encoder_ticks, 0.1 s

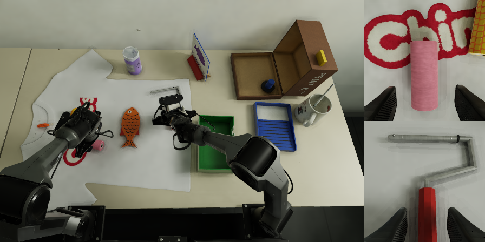R joints 47 117 -71 -71 20 97, 393 12 44, 63 20 -75, 25 -97 -5, 42. L joints -14 91 -50 21 53 -100, 271 301 86, 9 30 -95, 96 -27 0, 61. Camera 2 -1 874, 39 -3 -92, -2 -100 3
2585,3377,1242,1237,2272,3154,42,1892,3078,1479,2286,2649,905,61

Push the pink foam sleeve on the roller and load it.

2575,3413,1214,1196,2261,3183,43,1892,3078,1479,2286,2649,905,60
